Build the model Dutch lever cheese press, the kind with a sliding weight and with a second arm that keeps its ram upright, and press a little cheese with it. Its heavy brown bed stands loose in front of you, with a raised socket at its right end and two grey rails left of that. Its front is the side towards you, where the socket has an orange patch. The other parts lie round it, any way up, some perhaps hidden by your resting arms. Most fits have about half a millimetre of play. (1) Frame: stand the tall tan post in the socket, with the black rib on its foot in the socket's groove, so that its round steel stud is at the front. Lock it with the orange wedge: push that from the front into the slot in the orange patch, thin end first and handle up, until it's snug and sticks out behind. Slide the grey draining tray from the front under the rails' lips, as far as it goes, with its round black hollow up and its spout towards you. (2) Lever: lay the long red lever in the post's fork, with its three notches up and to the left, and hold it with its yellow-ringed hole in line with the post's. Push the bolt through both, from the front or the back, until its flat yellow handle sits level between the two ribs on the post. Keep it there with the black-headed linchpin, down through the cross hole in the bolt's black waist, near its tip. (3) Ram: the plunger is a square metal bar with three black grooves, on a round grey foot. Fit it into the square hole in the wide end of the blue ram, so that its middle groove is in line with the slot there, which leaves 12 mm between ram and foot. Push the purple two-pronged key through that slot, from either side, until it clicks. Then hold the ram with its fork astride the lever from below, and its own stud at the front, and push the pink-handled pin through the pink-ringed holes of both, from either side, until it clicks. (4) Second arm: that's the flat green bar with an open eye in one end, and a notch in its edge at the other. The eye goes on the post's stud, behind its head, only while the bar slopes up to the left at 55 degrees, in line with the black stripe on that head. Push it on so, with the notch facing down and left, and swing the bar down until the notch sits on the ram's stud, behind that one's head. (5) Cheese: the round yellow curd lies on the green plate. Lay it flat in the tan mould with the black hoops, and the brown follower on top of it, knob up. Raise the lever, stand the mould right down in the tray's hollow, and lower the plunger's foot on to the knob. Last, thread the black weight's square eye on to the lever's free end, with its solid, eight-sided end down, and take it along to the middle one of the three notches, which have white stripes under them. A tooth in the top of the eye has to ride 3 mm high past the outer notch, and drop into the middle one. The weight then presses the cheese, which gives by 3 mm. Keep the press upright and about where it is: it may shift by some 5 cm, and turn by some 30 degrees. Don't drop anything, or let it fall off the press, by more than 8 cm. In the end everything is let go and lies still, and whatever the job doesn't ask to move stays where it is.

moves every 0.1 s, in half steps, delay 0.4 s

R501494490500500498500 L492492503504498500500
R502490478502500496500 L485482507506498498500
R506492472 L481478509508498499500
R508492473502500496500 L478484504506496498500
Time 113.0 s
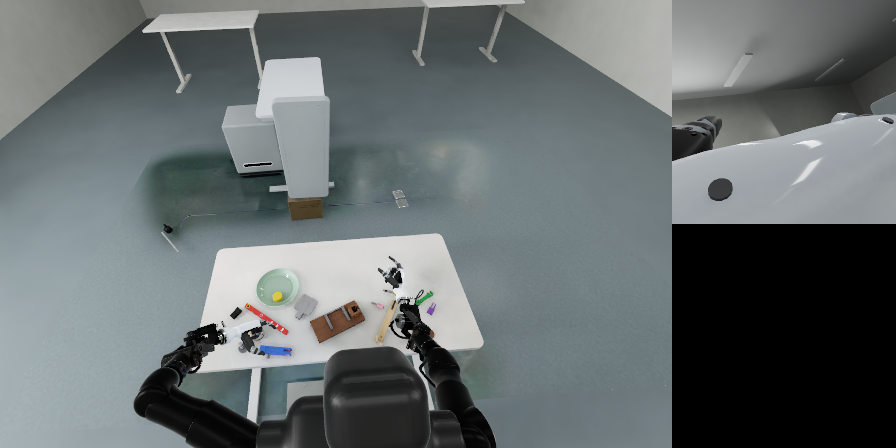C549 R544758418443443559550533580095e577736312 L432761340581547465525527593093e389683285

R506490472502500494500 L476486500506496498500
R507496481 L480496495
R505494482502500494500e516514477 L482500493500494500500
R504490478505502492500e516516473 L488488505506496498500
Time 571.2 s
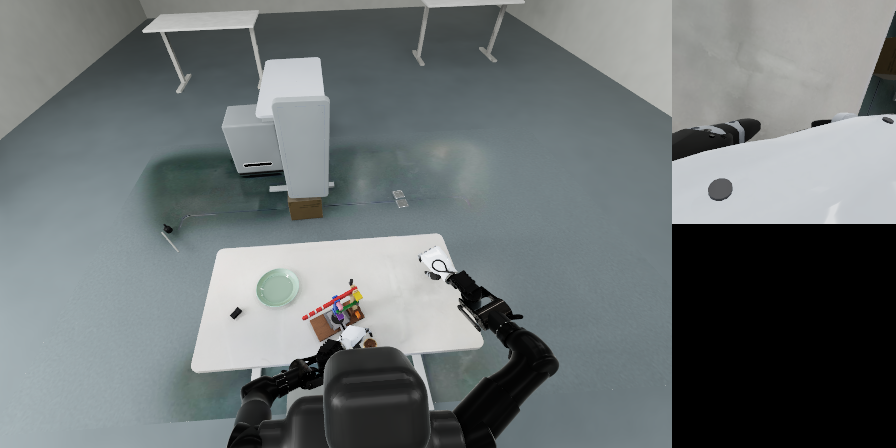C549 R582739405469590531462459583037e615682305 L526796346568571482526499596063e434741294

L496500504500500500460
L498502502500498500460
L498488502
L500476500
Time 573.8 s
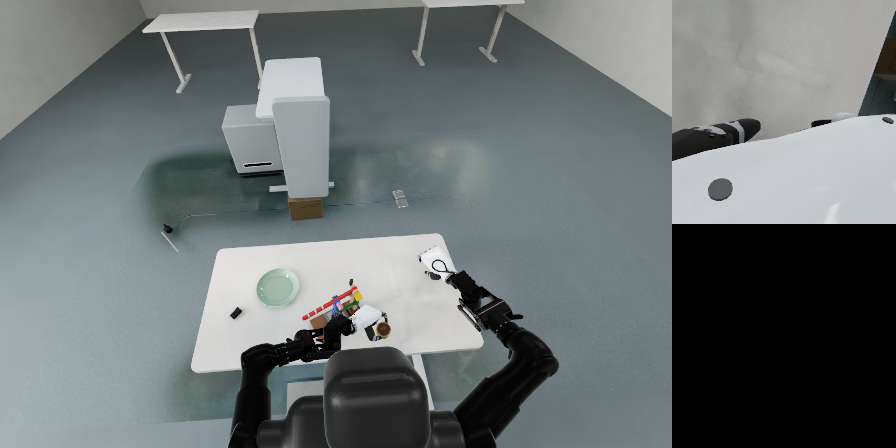C549 R582739405469590531462459583038e615682305 L538764351560575473550490586055e435720314

L524432480513520509490e521424512
L517450483512514507490e518442507
L511470489508508505490e510464503
L504488494e504486500
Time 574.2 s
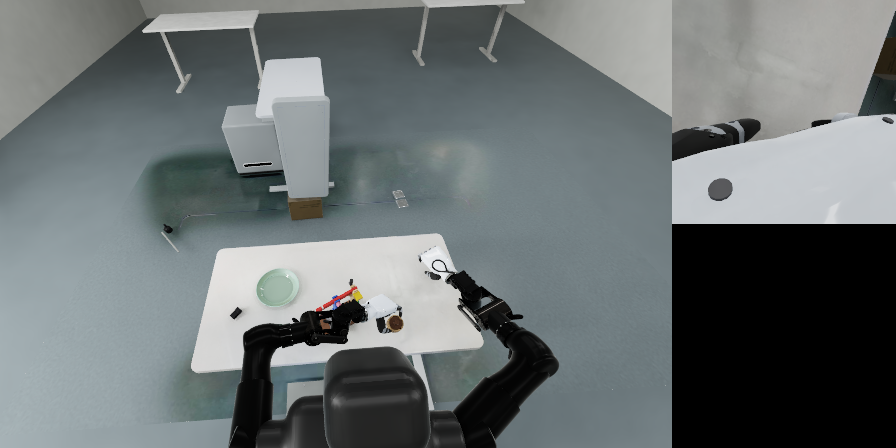C549 R582739405469590531462459583038e615682305 L545744348549582470567486573055e440701322

hold
hold
hold
hold
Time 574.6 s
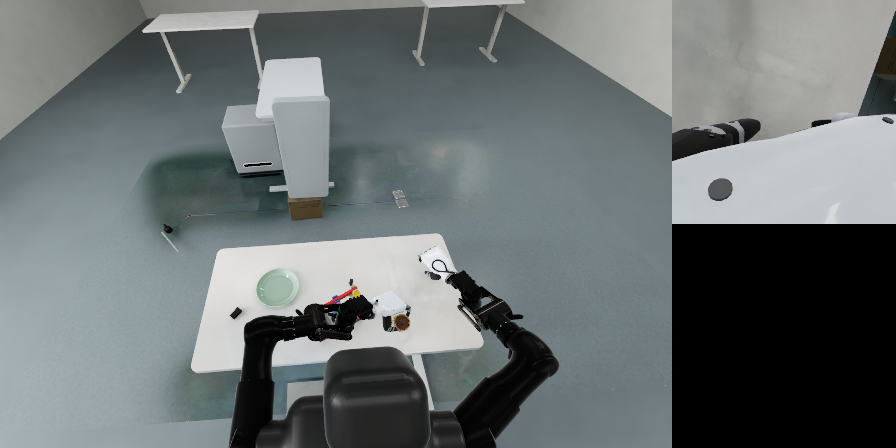C549 R582739405469590531462459583038e615682305 L548736346543586471574485566055e443691324

L489502509500498502490e494496500
L455510537497492508490e476486498
L406518573497482514490e452472494
L358516606497472518490e429460487
L321504619493464518490e415452478
L295492619491458515490e408446467
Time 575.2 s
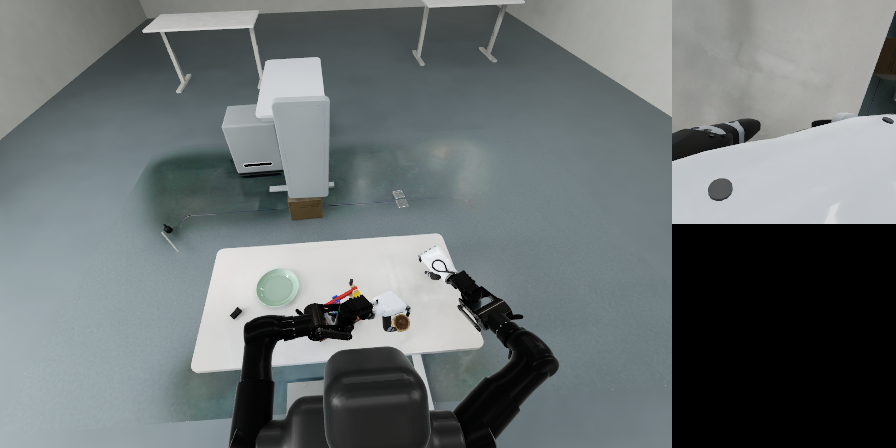C549 R582739405469590531462459583038e615682305 L546736346542586471574486566055e441690323

L282478606491454511490e407446455
L281466584492454505490e410452447
L297460561492456499490e418458442
L324462541494460496490e432466445
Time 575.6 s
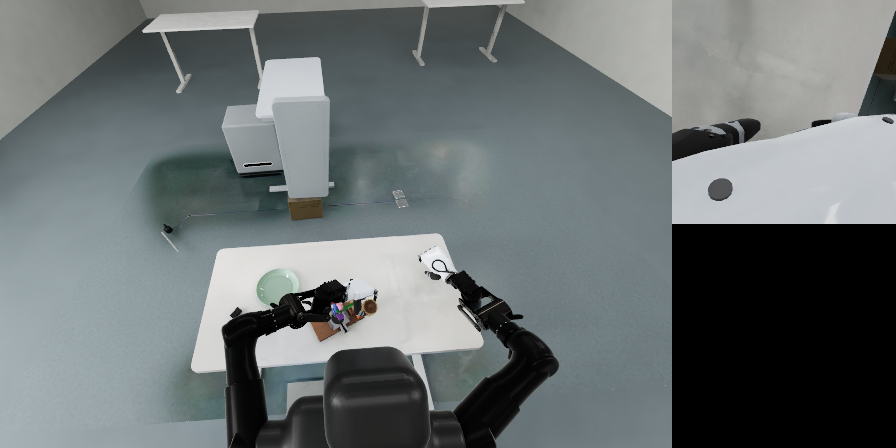C549 R582739405469590531462459583038e615682305 L517740364536589472561500579055e429682320

L366466526496468496490e451476454
L417476514498480496490e470486470
L466486505500492498490e487494487
L490494503
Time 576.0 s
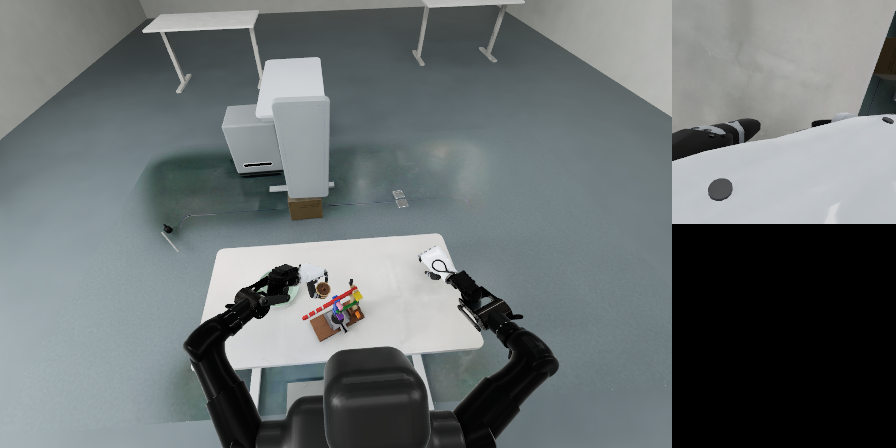C549 R582739405469590531462459583038e615682305 L477736378540588476535509593055e413674311

L496498502
L496500502
hold
hold
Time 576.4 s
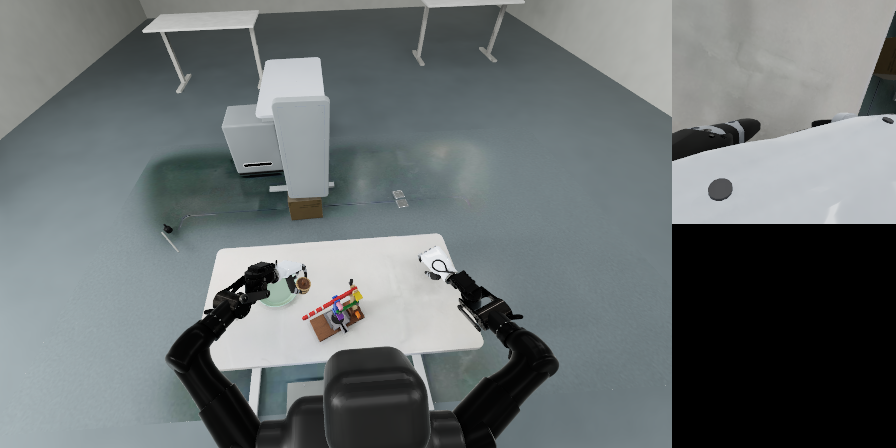C549 R582739405469590531462459583038e615682305 L463732381545587480525510596055e407671305

L502514506498500496490e504508506
L517554519497498488490e514532523
L532610528496498480490e527564542
L544658523494500475490e538596549
L550686508496500474490e547620546
L553694484498502476490e550630530
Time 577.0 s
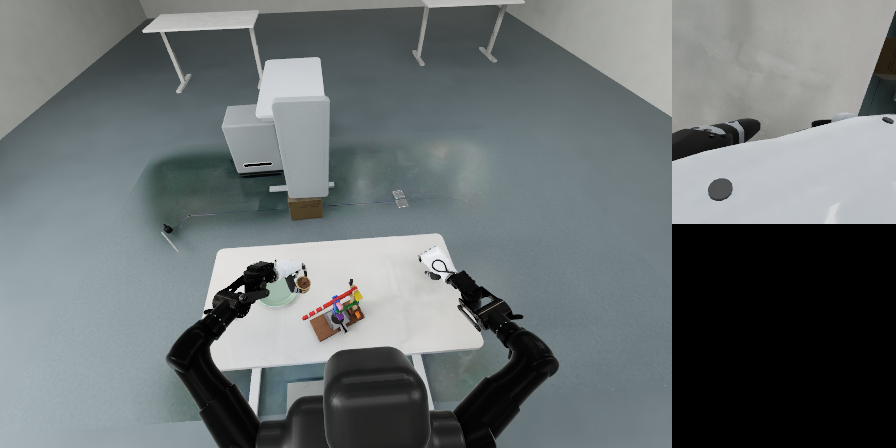C549 R582739405469590531462459583038e615682305 L463733383547586480524509597055e408673307

L553678464501506480490e549626514
L548640453503508486490e542604501
L533590460501506492490e529568494
L518540479e512530497
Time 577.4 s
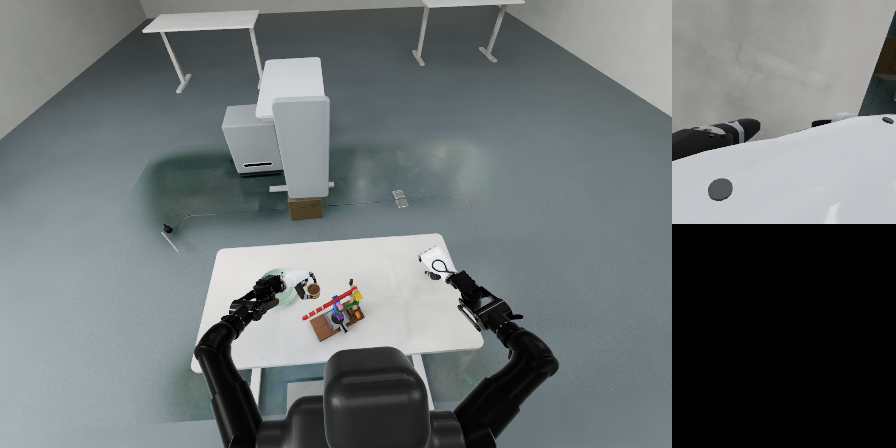C549 R582739405469590531462459583038e615682305 L471762388562576481525503597055e415690314

L504512494
hold
hold
hold
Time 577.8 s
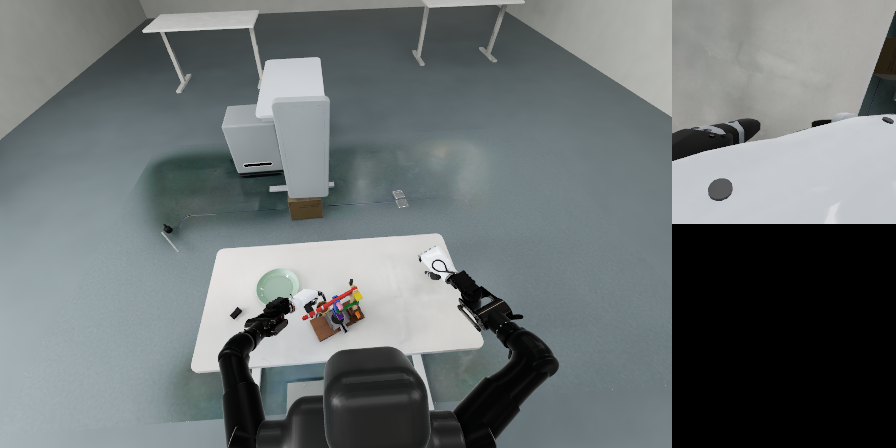C549 R582739405469590531462459583038e615681304 L478786381567571480529499596055e422708315

hold
R493472485498504504500
R484444473493508510500
R473420464491514519500
R465416455486518523500
R459424455484518525500
R457432459484520525500
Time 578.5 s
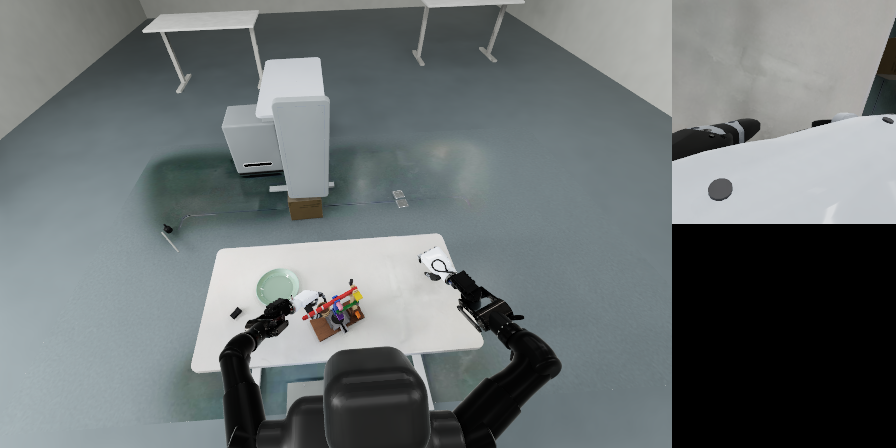C549 R580736403468590529464460584038e616680303 L479786381568571480529499596055e422709315

R457448461484520525500
R455454463484518525500
R457462463482518525500
R455466465484518525500
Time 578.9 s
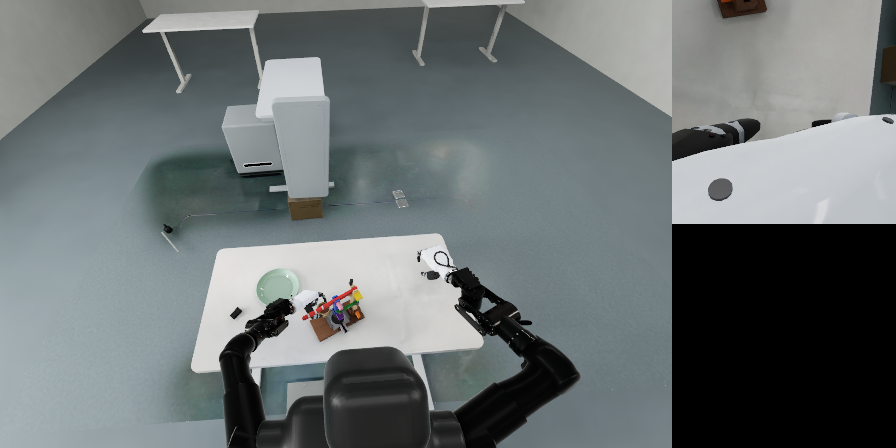C549 R573722394456587523483467593038e619675296 L479786381568571480529499596055e422709315

R454472467484520523500
R454476469482518525500
R452480468482518525500
R454484471482520525500e474448498
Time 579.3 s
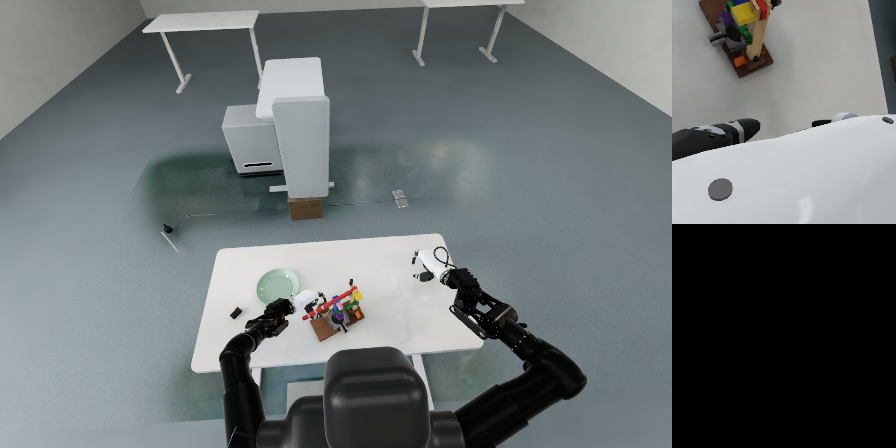C549 R564714385443580520503478598038e619672294 L479786381568571480529499596055e422709315

R450482472484518523500
R446468476490516523500
R446476474488516523500
R450488474484518523500
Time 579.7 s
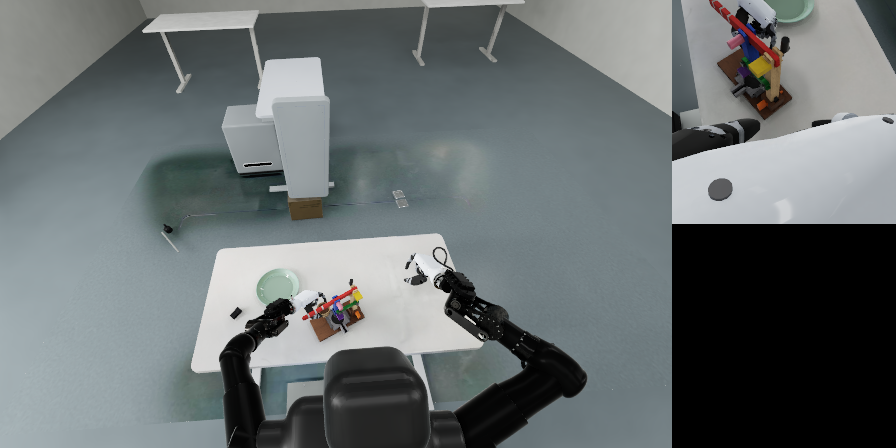C549 R555712378432571518521496598038e616668294 L479786381568571480529499596055e422709315

R450492476484518523500
R450500476484516523500
R452506476482518523500
R454510476480518523500e469478510
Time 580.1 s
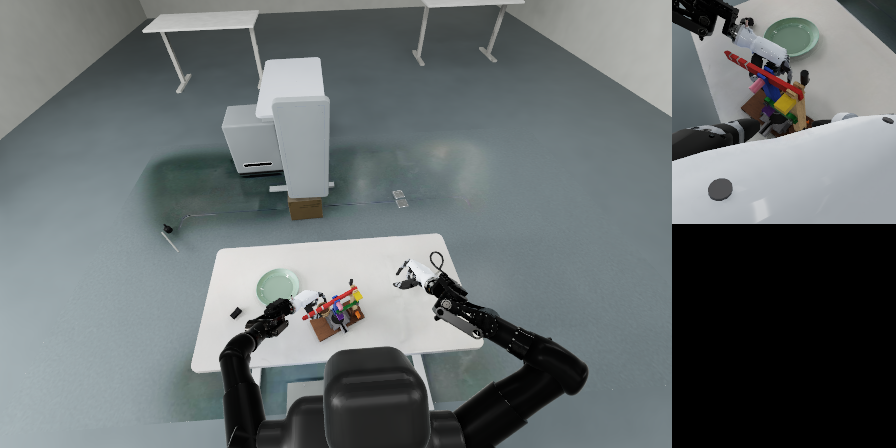C549 R545709372422559521535513593038e610657294 L479786381568571480529499596055e422709315

R454514476482518523505
R453514478484518523505
R451522478480518525500
R453528480478518524500e468490522
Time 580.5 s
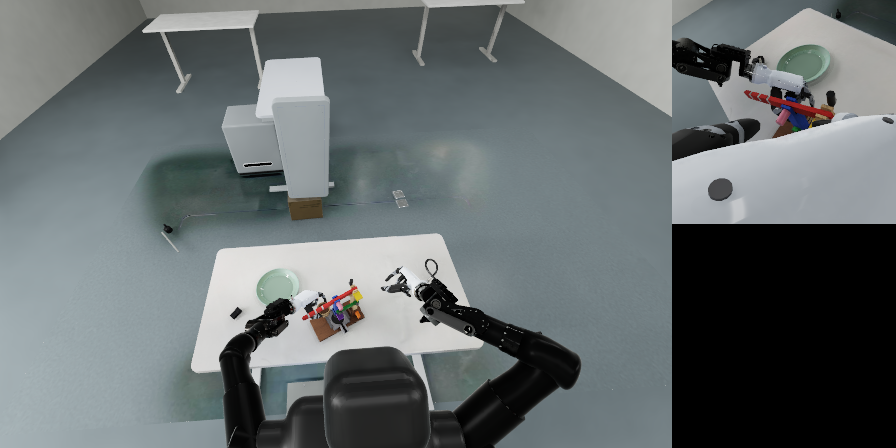C549 R534709367415547526543533584038e605653296 L479786381568571480529499596055e422709315

R455534481480518523500e464490523
R453526482484518521500
R453534482480518523500
R453542484478518524500
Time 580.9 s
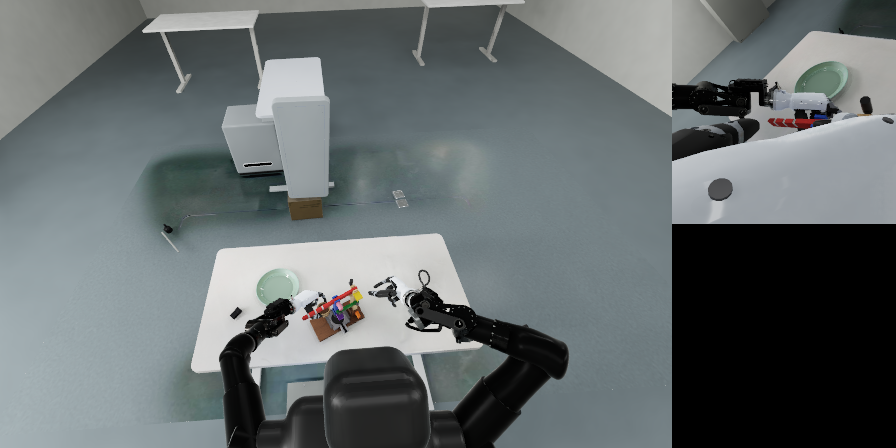C549 R524712362412534533547552572040e600652300 L479786381568571480529499596055e422709315

R451542486482518523500
R453546486480518523500e453508535
R451552486480518523500
R451554490480518523500
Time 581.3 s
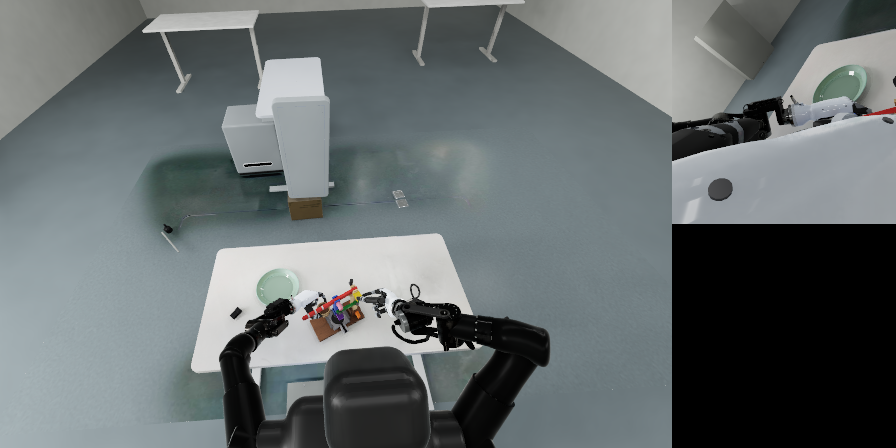C549 R514717359412522542544570556040e593651305 L479786381568571480529499596055e422709315

R453564490478518522500
R454566493480518523500e443528538
R471548492487510513500e447504516
R470542496489508509500
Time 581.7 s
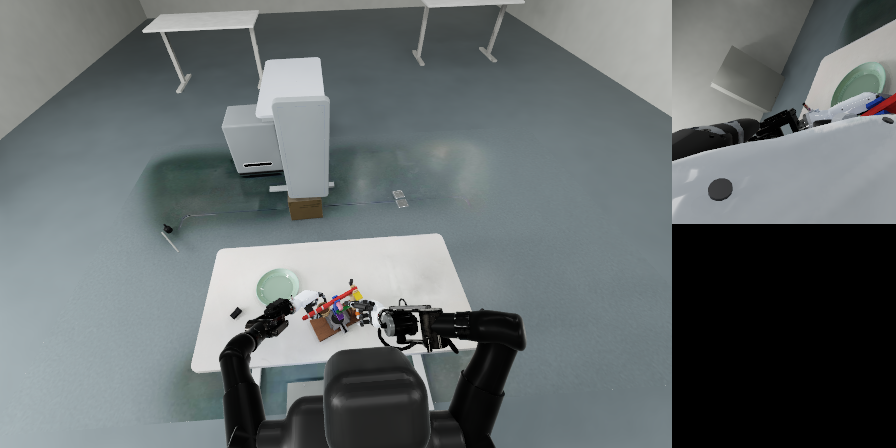C549 R503725357416512552537584540040e584653312 L479786381568571480529499596055e422709315

R462548503487514517500
R466556497487512515500
R470562500487510513500e460544525
R469558506489508513500e462544523
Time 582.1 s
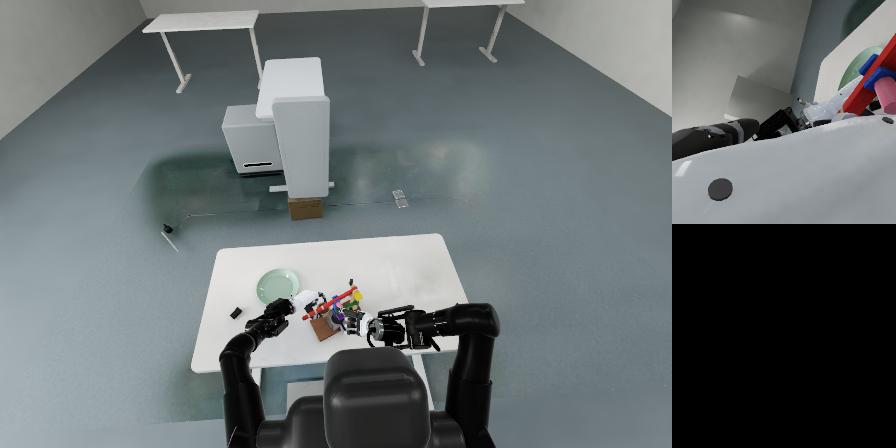C549 R496734356420508560529592527040e576658318 L479786381568571480529499596055e422709315

R474554504491506509500
R480544501491506507500
R484536503494504504500
R488530505496504504500
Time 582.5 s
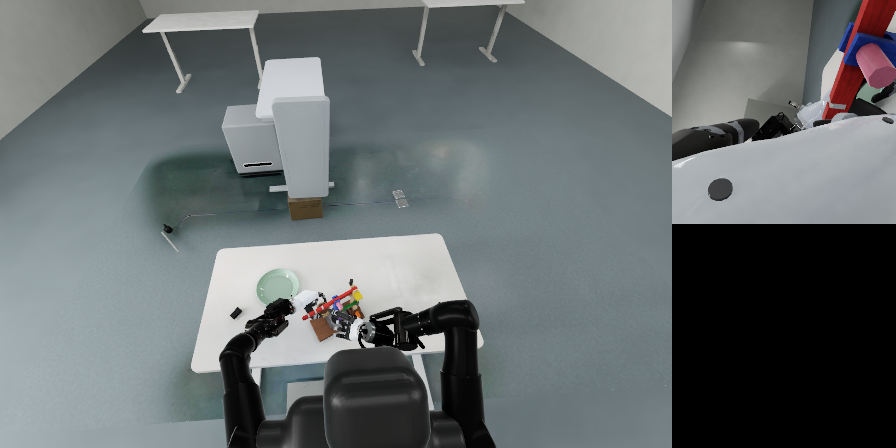C549 R487744358426503567519597517040e568667324 L479786381568571480529499596055e422709315

R490524505
R494520504
R494516502498500502500
R494516502e506524506
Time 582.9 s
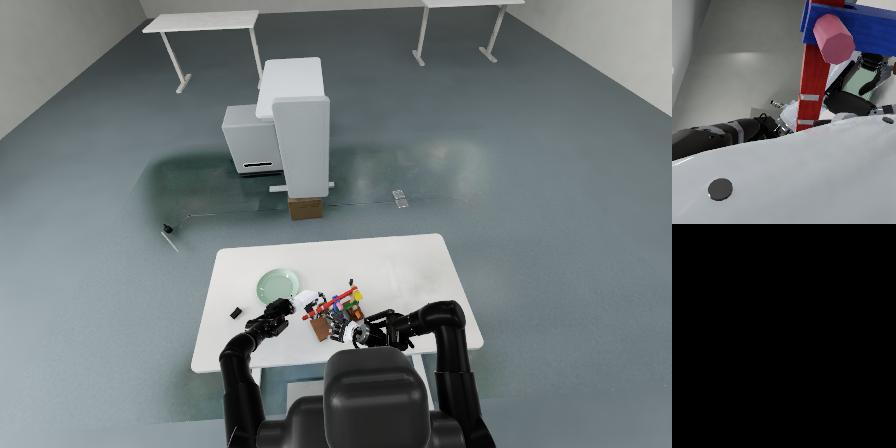C549 R483752359428502570515598512040e564674327 L479786381568571480529499596055e422709315

R496516504498502502500e506526506
R498516504
R498512502
R498506500
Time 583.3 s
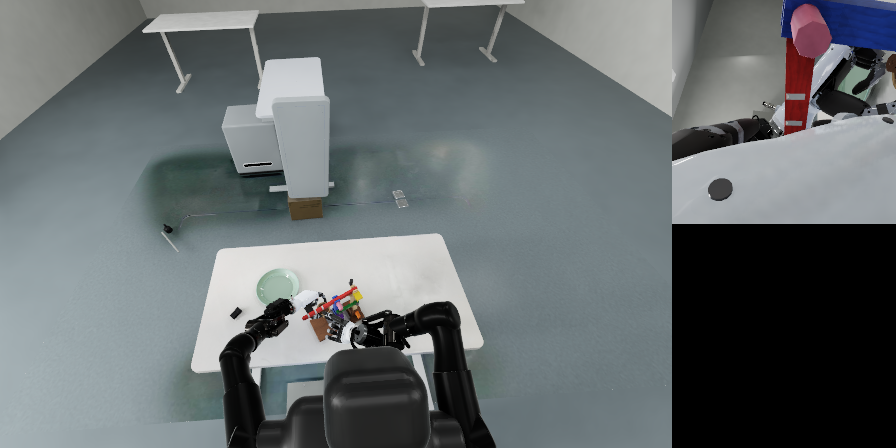C549 R482755360429502570513599511040e562678328 L479786381568571480529499596055e422709315

hold
hold
hold
hold
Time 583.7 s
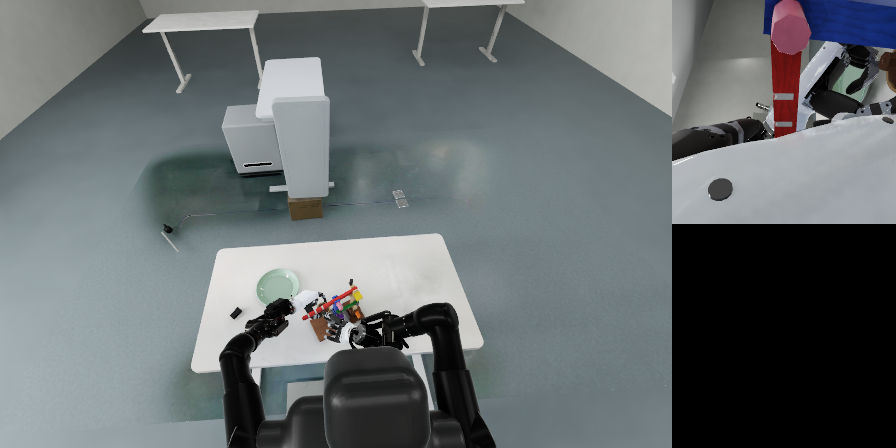C549 R481757361430502571513599510040e562681329 L479786381568571480529499596055e422709315

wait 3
R491502509
R483502517498502500500
R478502520
R479500518
R483500515e498522504
R485500513e502522504
R495506508498502502494
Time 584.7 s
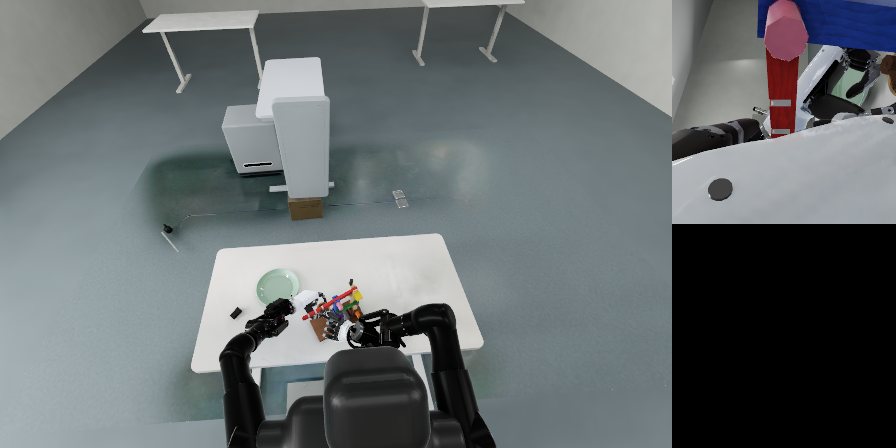C549 R479757363430502571513599510040e561682329 L479786381568571480529499596055e422709315

R498502502500502500494
hold
hold
hold
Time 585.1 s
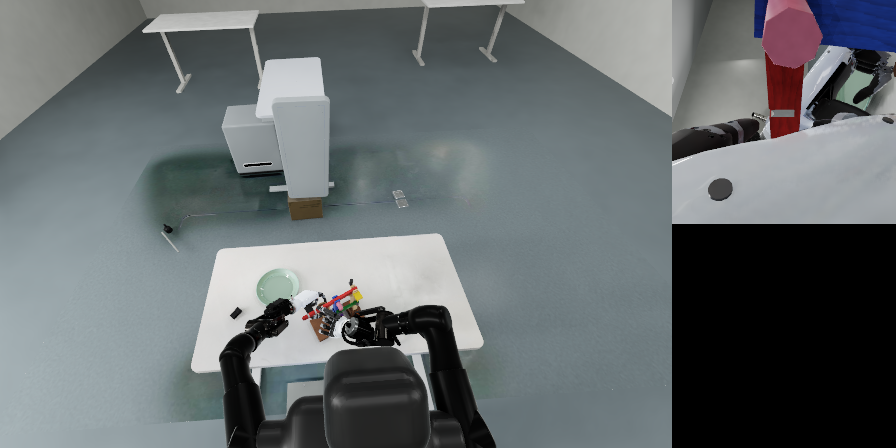C549 R476757367430502572513599509040e560685329 L479786381568571480529499596055e422709315

hold
R500500500500500500490
R500500500500500500490
hold
